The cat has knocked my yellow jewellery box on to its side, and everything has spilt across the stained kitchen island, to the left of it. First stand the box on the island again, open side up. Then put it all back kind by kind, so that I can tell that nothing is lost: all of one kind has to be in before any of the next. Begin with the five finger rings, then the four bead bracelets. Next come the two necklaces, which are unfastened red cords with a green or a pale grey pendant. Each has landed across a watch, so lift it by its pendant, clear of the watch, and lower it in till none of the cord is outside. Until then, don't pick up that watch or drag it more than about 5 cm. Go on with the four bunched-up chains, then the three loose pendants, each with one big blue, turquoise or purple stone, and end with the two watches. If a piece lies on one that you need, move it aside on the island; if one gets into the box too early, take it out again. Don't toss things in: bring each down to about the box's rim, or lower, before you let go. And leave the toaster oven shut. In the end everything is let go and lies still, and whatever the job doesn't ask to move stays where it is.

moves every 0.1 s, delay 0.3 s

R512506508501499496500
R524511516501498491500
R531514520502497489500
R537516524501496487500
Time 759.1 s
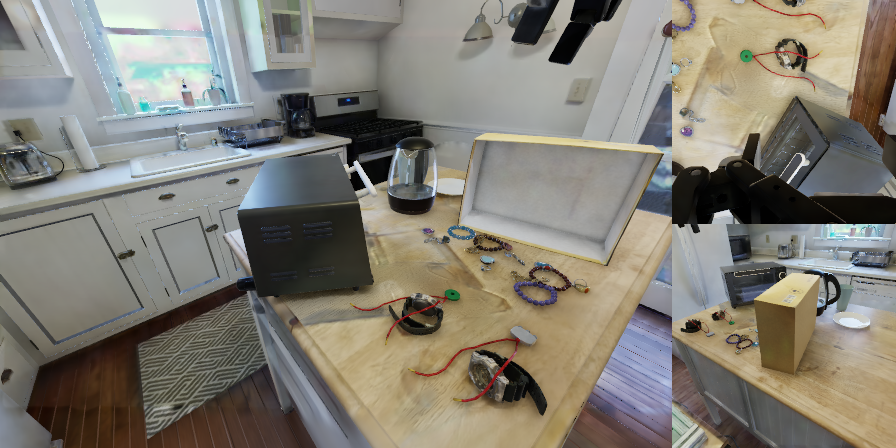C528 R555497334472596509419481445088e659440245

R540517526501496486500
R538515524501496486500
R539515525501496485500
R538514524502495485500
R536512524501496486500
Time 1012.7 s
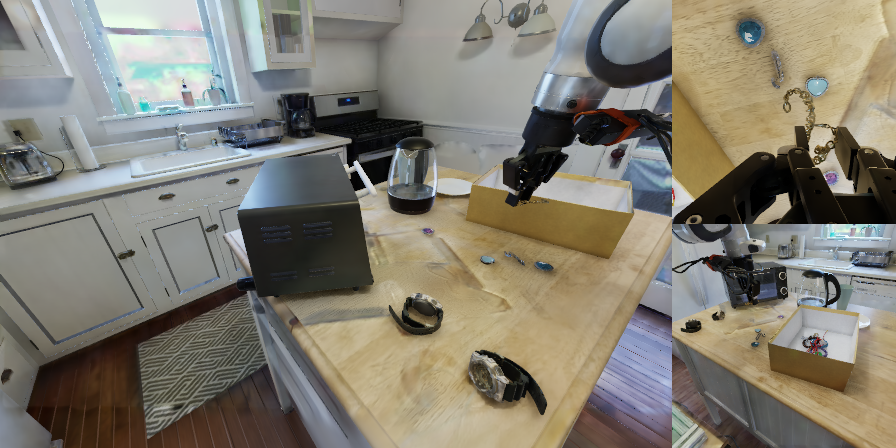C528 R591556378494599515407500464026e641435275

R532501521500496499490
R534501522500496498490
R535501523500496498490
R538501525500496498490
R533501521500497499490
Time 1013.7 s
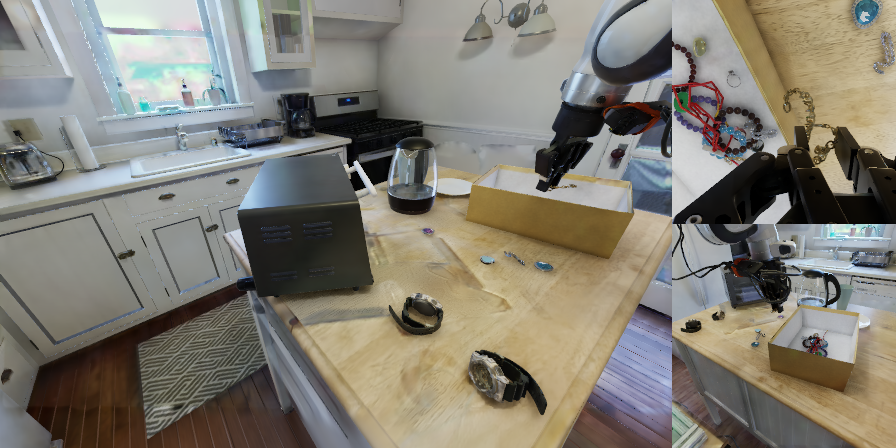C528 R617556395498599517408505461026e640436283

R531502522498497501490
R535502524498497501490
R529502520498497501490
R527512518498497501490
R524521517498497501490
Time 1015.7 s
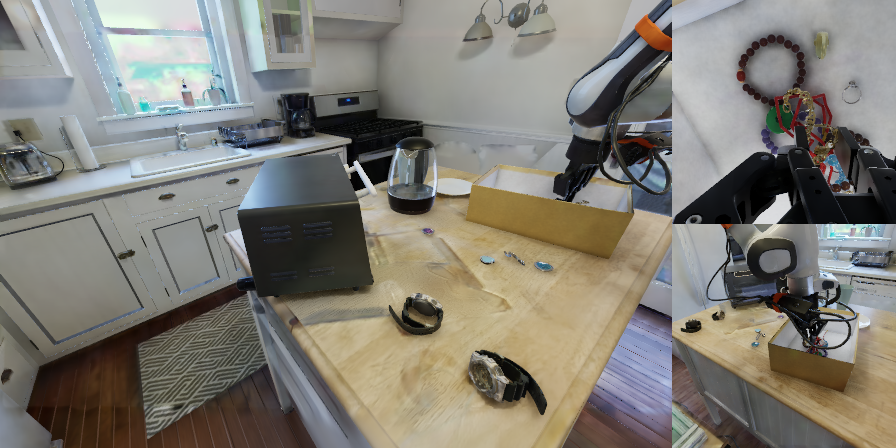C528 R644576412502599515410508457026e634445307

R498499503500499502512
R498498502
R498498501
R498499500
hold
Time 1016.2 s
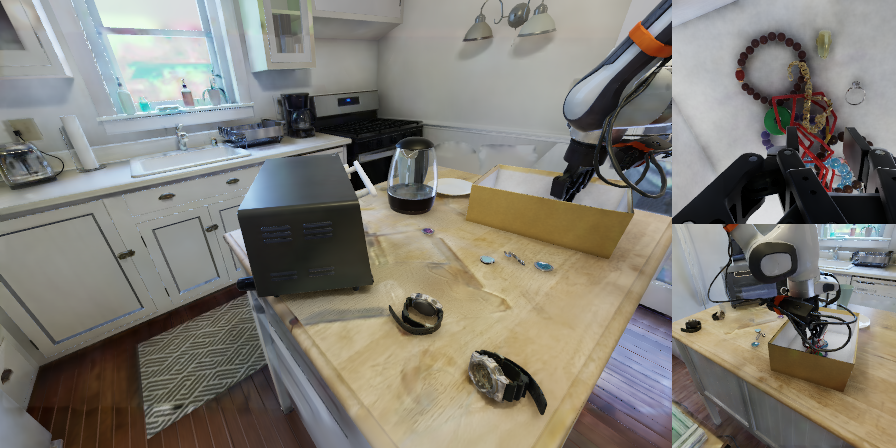C528 R644578413502599515410509457038e634446308

hold
hold
hold
hold
hold
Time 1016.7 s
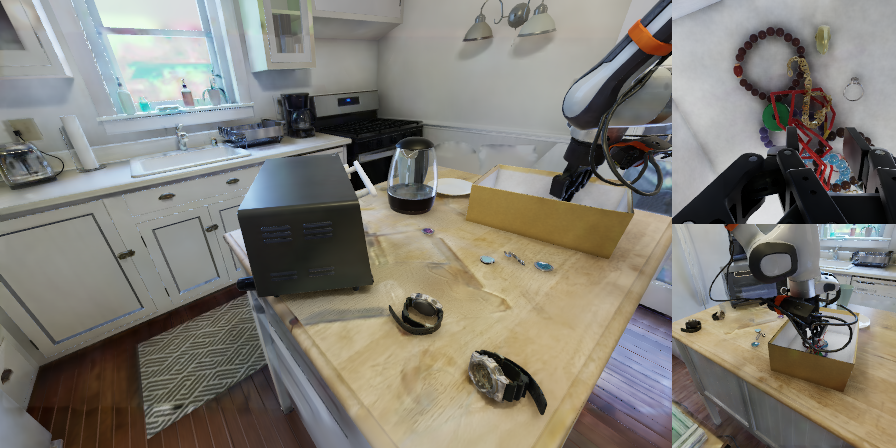C528 R644577413501599515411507456038e634446308

hold
hold
hold
R496477496501499500500
R492455493
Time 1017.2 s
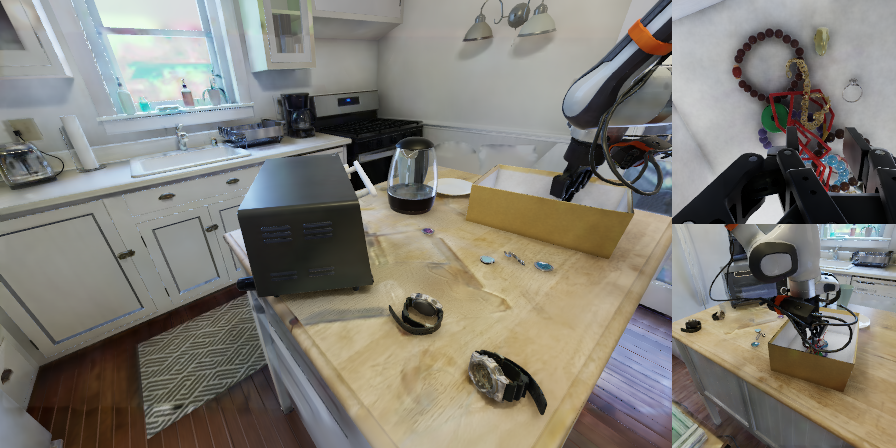C528 R644577413500599515411507456038e634446307

R479442482501498500494
R468436470501498500494
R462453461
R460473455501499501500
R462490453
R474499463
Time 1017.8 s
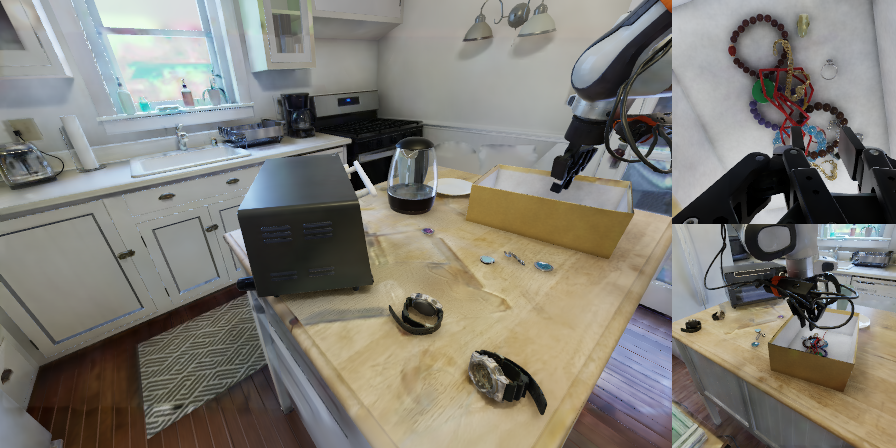C528 R638563412499599515412506453032e636442300

R474503465
R471504466501500499500
R466506464
R472504472
R472506472503500500500
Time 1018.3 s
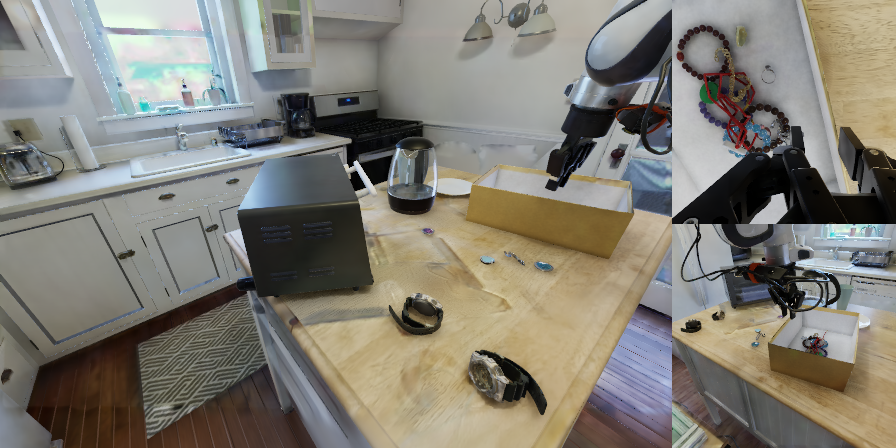C528 R625559400497599514413504451032e639437288

R472509471504500501500
R468512468504499501500
R474509473503500500500
R474512473503500500500
R473516473503500501500
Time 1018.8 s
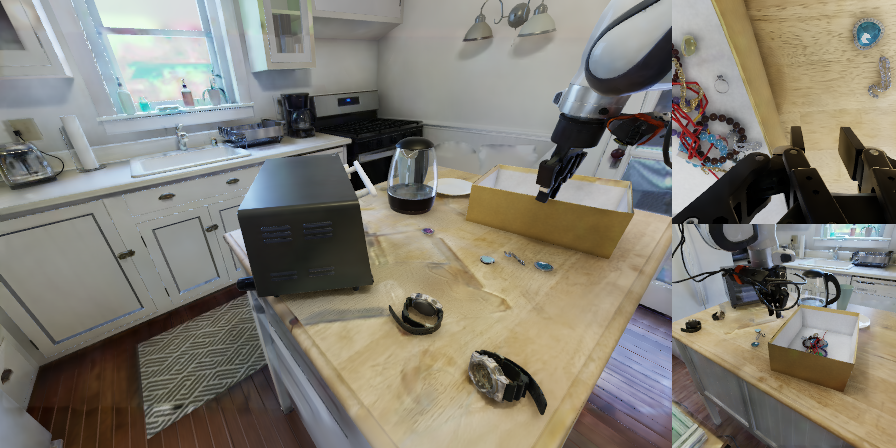C528 R614562390496599513414503449032e639436284

R470521471503500501500
R477517476
R482525481502500500500
R486533486500501500500
R488541488499501499500
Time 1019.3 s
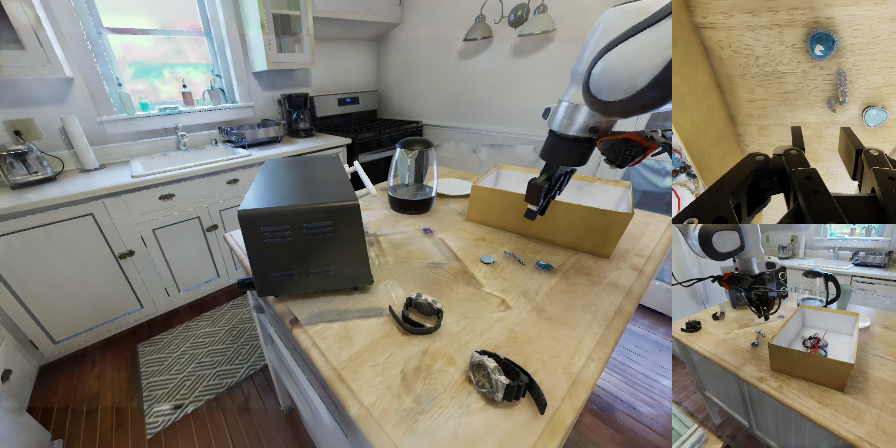C528 R604568382495599512415502447032e638436283

R489536492
R491532495499501499500
R493528498498501499500
R494524500497501499500
R494522502497501498500
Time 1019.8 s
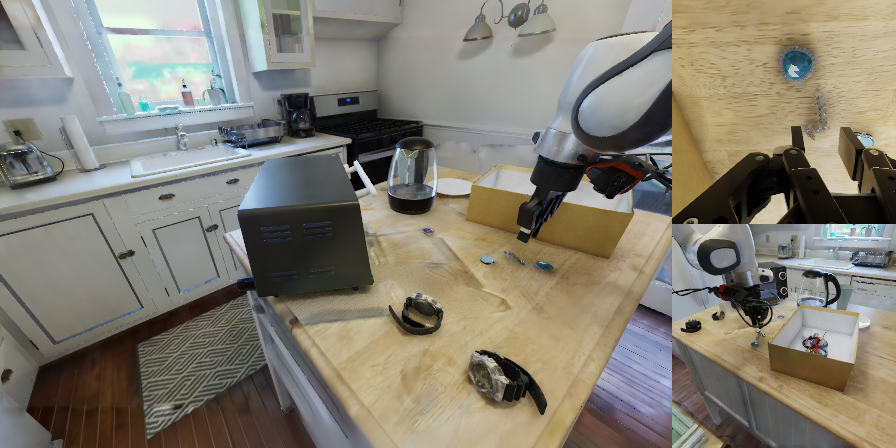C528 R601579377496599510416502446032e634438288

R495517503
R495515502497500499500
R495514501
R496512500497500499500
R497512499497499498500
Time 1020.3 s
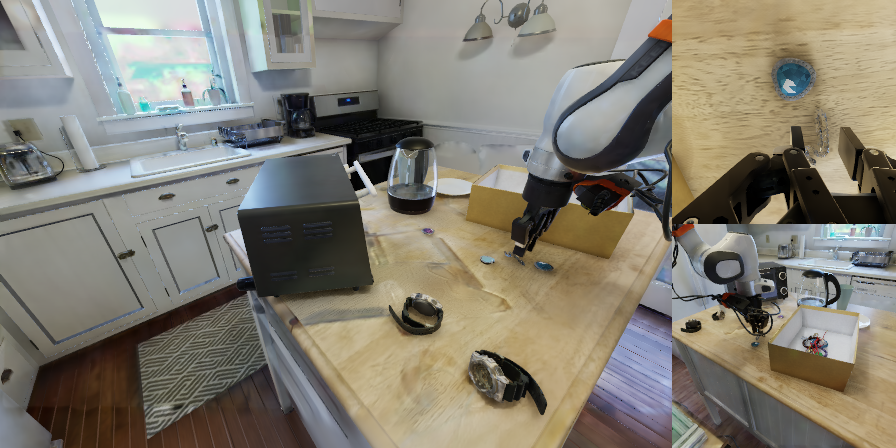C528 R600586376498600506415501448032e629440294

R497511499497499498500
R497509500
R497508500
R498507499
R498505499499500500500
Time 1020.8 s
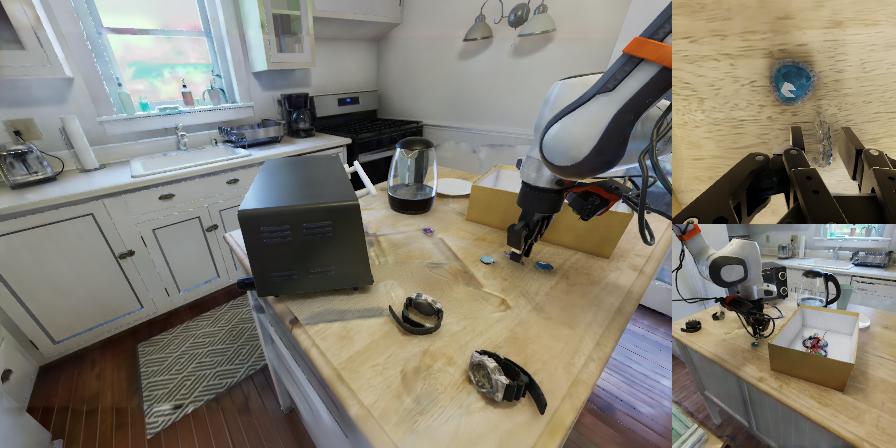C528 R600591376499600502415500447032e626442298

R498504499
R498503499
R498502499
R498502499
R498501499
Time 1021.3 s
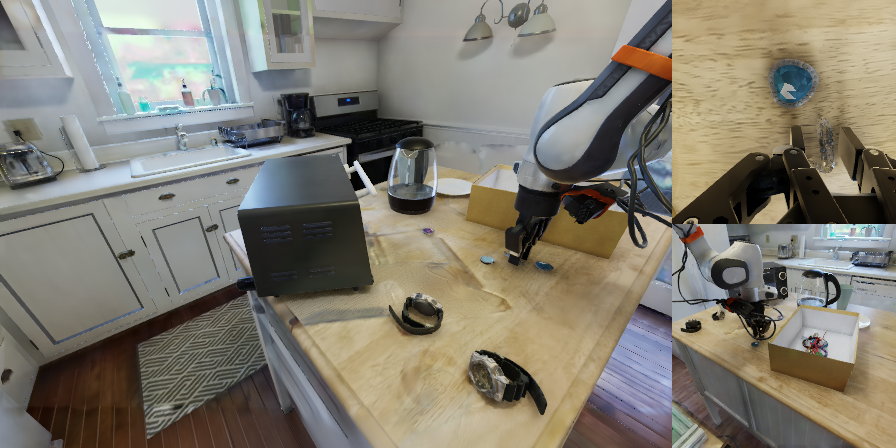C528 R600592376500600501415500448032e625443300

R498501499
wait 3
R500500500500500500468
R500500500500500500468
R500500500500500500472
R500500500500500500482
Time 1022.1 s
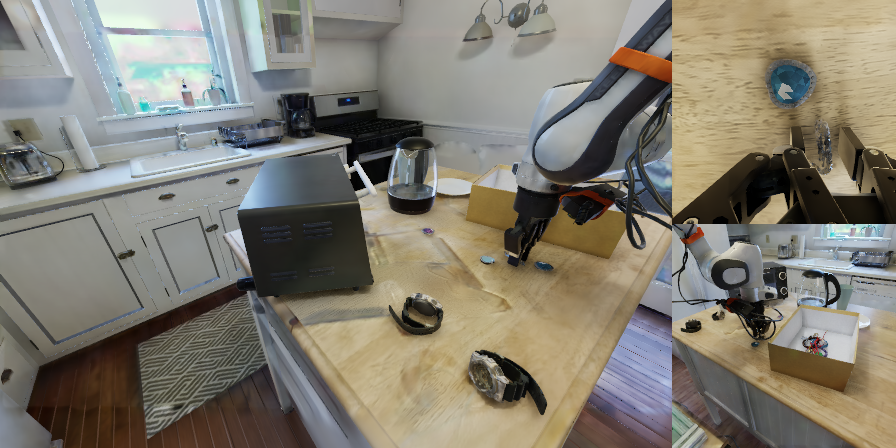C528 R599593376500600501415500447030e625443300

R500500500500500500492
R500500500500500499494
R500500500500500499494
R500500500500500499494
hold
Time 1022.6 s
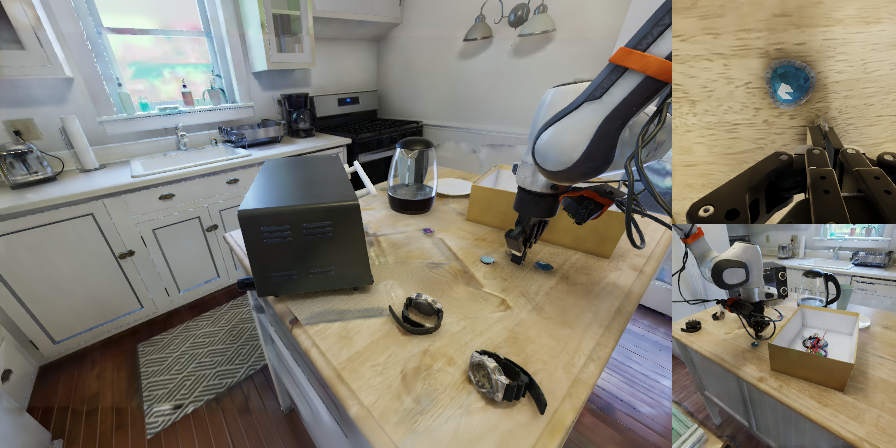C528 R599593376499600501415500447007e625443300

R502500500
R502500500
R502500500
R502480501505501502494
R502461502511500504494
R506443505514500505494
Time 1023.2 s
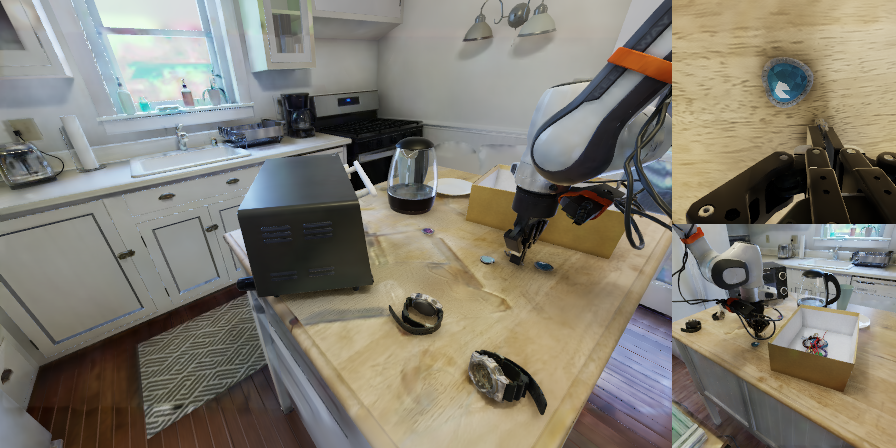C528 R599593376500600500415500447007e625443299

R509431504514500505494
R516429505510501504494
R521431507507501503494
R526435510504501501494
R529438514
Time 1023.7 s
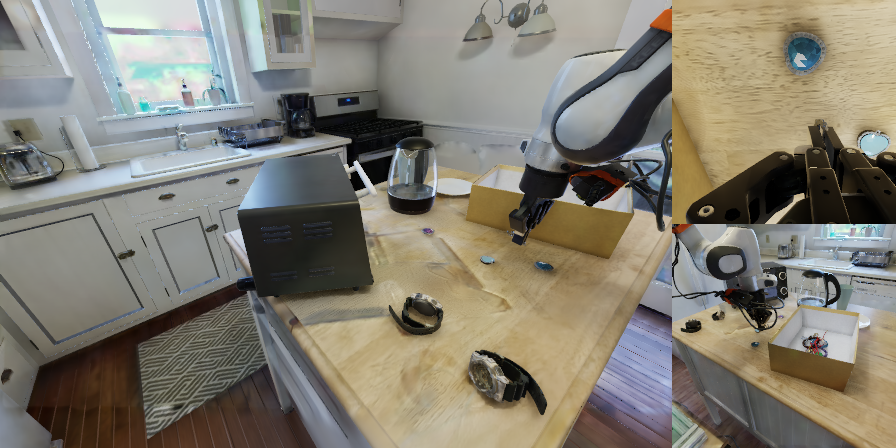C528 R601577382497599512415504447007e632439290

R522456511
R514473506
R507489500
R504497498500497499494
R504498498500497499494
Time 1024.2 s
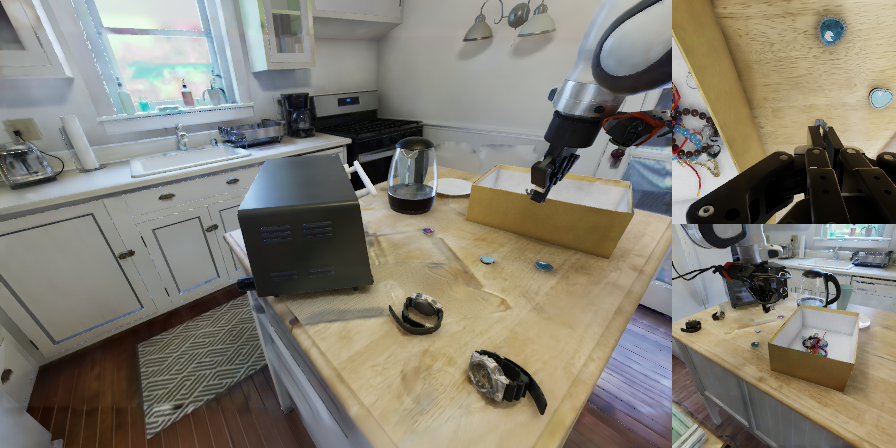C528 R607558386495599515414504450007e641436279

R504498499501497499494
R504497500
R503497499
R501497499
R499498498
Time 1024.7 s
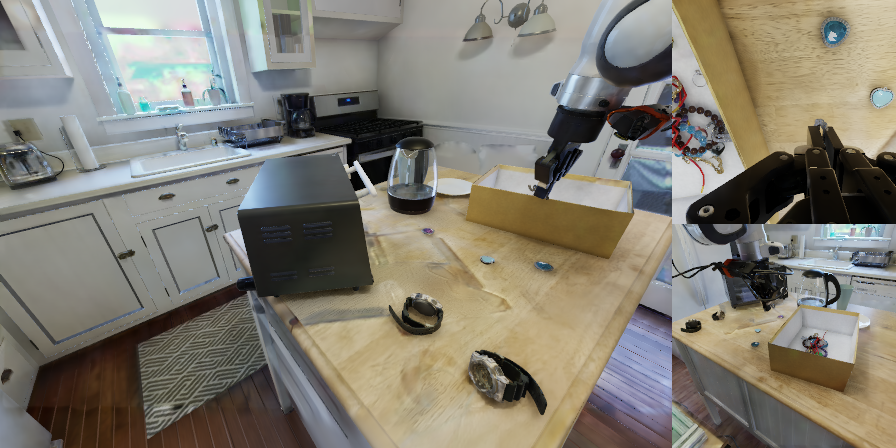C528 R609557386496599515415504448007e642435278

R499499498
R499500497
R500501498
hold
hold
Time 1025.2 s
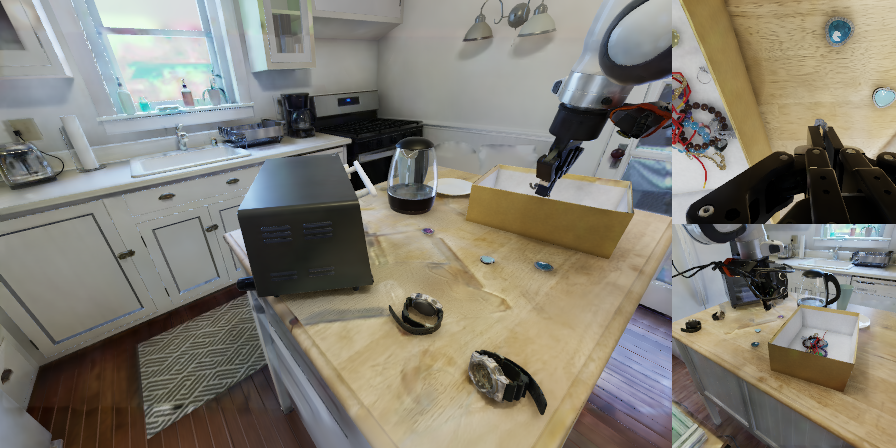C528 R609556387496599515415505447007e642435278

hold
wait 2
R510500511
R521500522
R531500532500500499494
R526501530
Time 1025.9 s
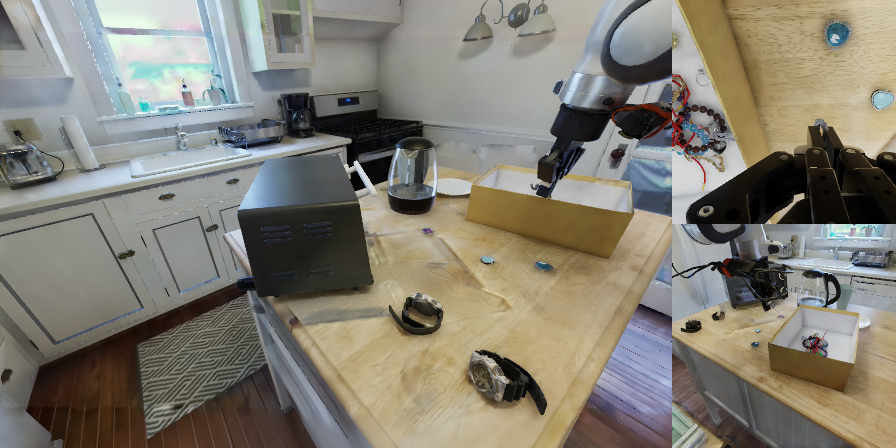C528 R609557386496599515415505447007e642435277

R526503534
R525505536499501499494
R528505540
R522505534
R524506535
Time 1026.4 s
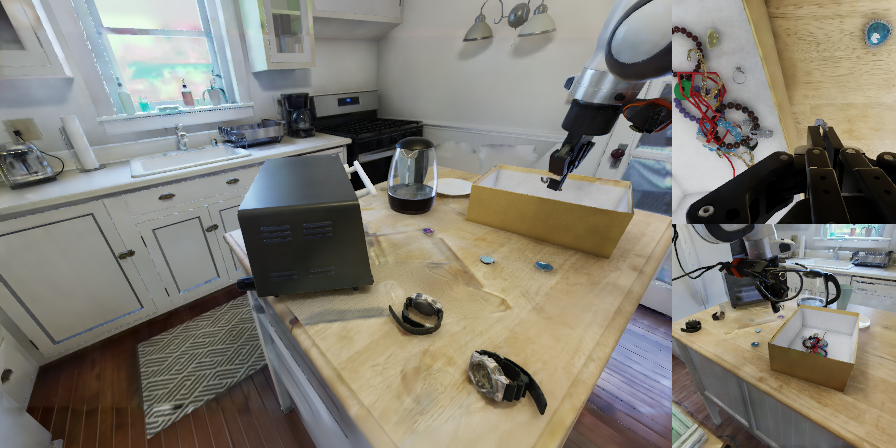C528 R619555393497599517415507447007e642436280

R525507537498501499494
R529507540
R523507533
R520518531
R518528530
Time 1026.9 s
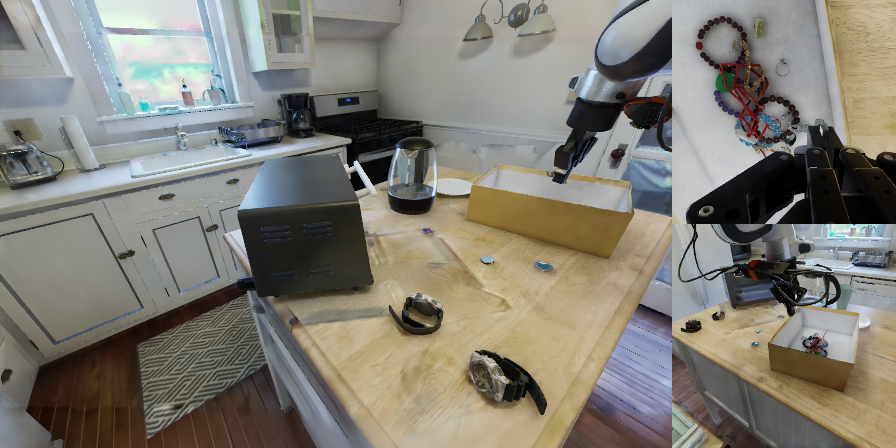C528 R630556403499598518415508448007e640437287

R518534530
R515530527
R509530523
R503528519
R499527515
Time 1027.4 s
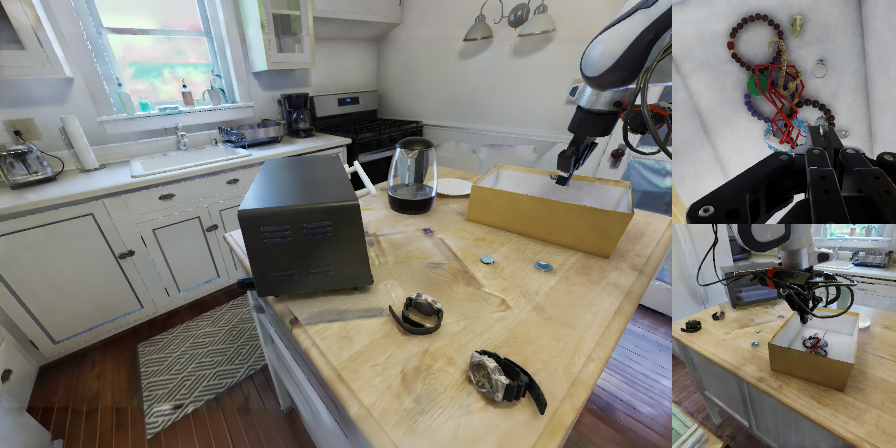C528 R638561411499599516415508448007e637440297

R498525514
R497522513500500500494
R498518512
R497516512
R497514512
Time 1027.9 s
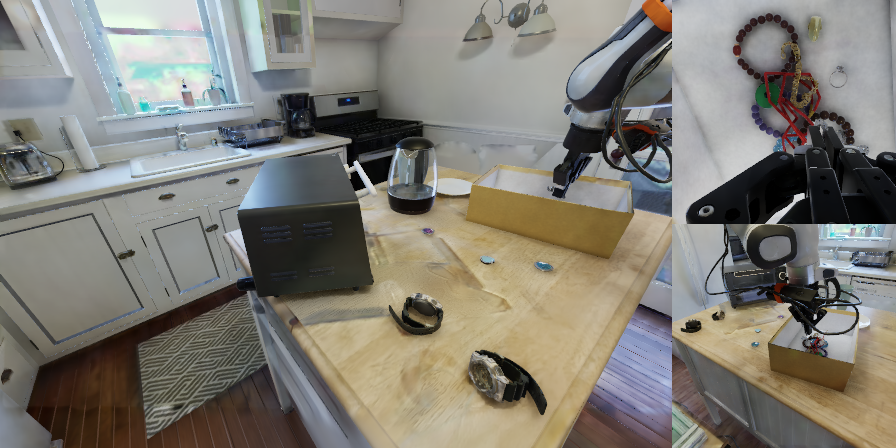C528 R641570413500599515415508448007e635444304

R498514512
R498515512
R498512512
R498510512501501501540
R497507511501501501540
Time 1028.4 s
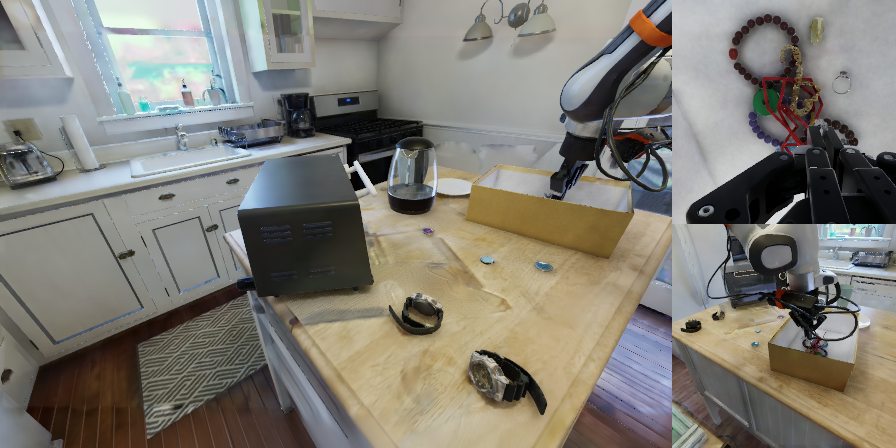C528 R641574413501599514415508447007e633445307

R497505511501500502540
R497505511501500502531
R497505511501500501522
R498505509501501501513
R498504506
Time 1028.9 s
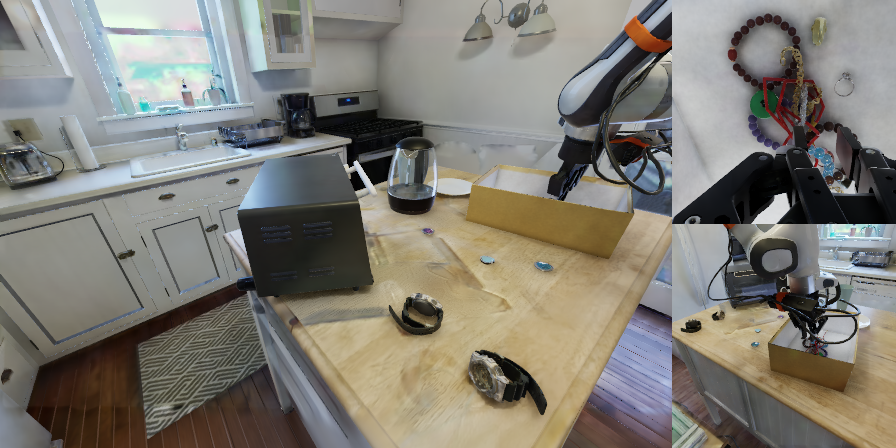C528 R641576414500599514415508447038e633446308

R499503503
hold
hold
R500498499
R500498499
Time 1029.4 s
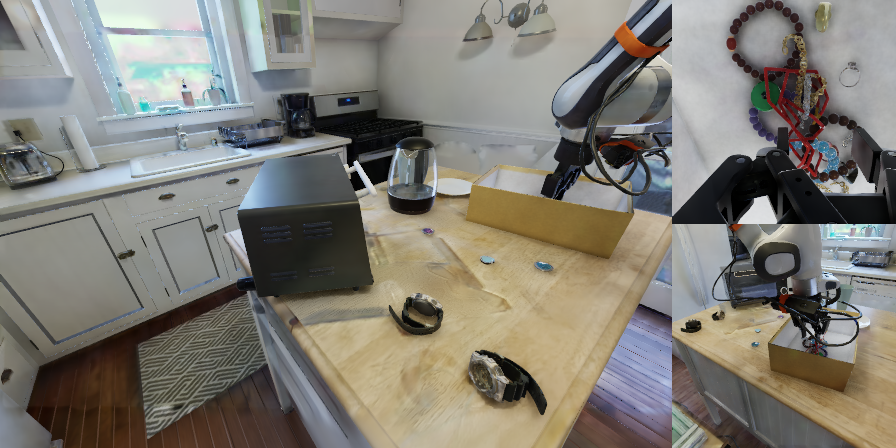C528 R640578416500599515415507448050e632447310

R500498499
R500498499
R500498499
R500499498
R500499498
R500499498
R500499498
R500499498
R500499498
R500499498
R500499498
R500500498
R500500498
R500500498
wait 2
R497478495
R494455491
R485444476
R477440462
R472458452500501500500
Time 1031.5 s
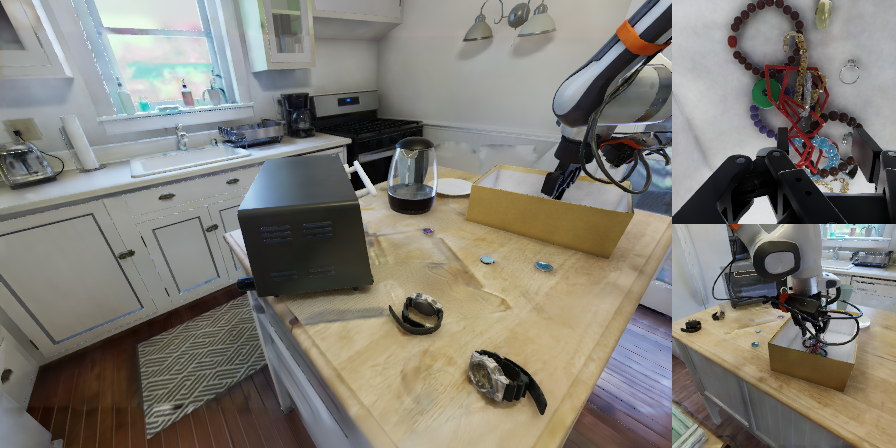C528 R640575417499599516415507448050e633446308

R471477447
R473492447
R483499461
R482504466
R481508468500502499500
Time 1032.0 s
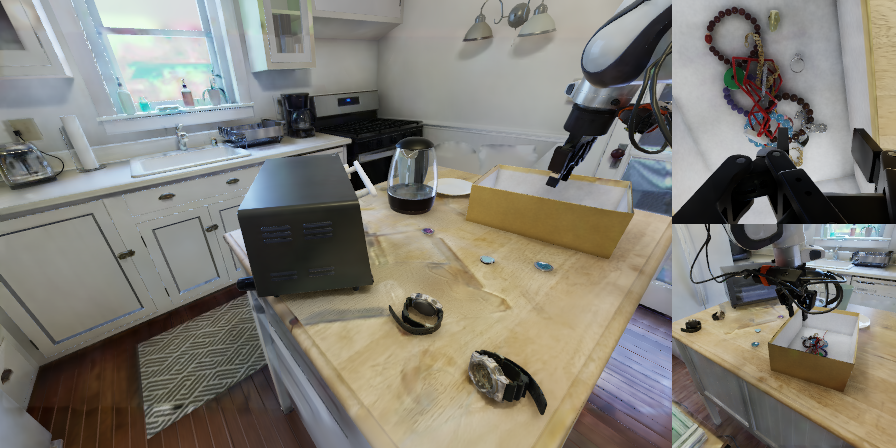C528 R631559405497599516416506447050e638439292

R477511465
R481509474
R481512474
R481515474502502500500
R479520470
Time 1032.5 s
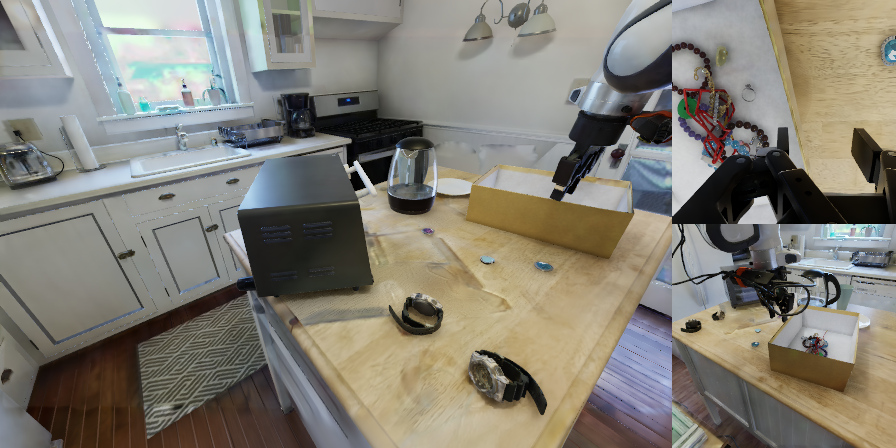C528 R623562389496599513416504447050e642436282

R483515478
R483519478
R483522479
R481528476
R484522482
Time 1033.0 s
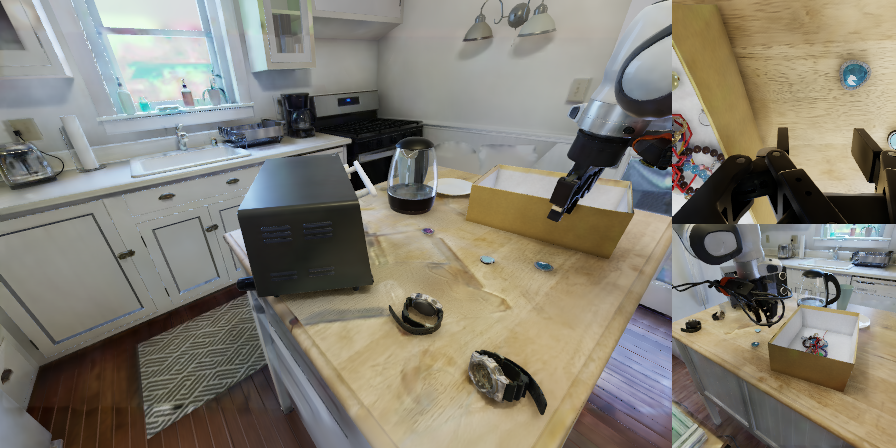C528 R617568380495599513415503447050e642436279

R488528488498501498500
R491531494496501498500
R492535498494502497500
R492535501494502497500
R493529504495501498500
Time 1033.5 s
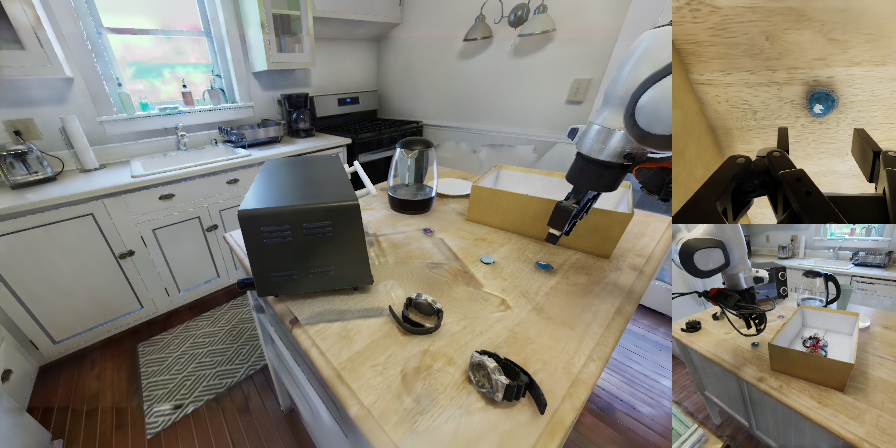C528 R612576371495599513416503446050e641436280

R493525509496500498500
R494521511497500498500
R495519512497499498500
R495516511497499498500
R495515511497500498500
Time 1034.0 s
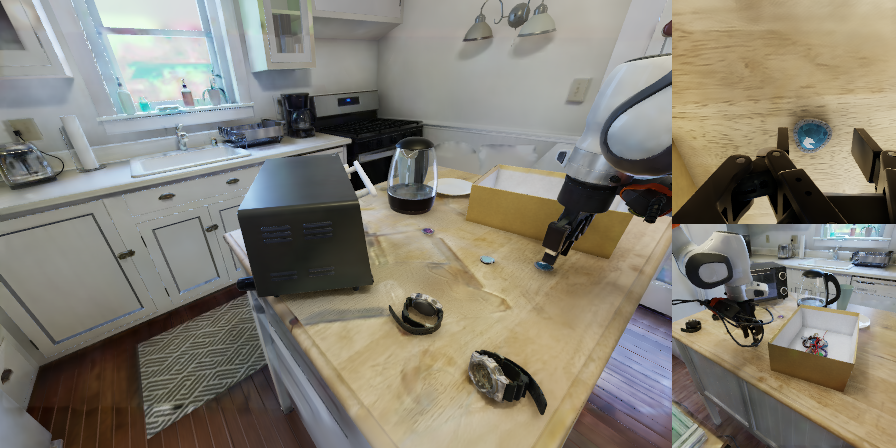C528 R611586368497600506415500448050e636437287

R495515510497500498500
R496512509497500498500
R496511508498500498500
R496510508
R496509507498500498500
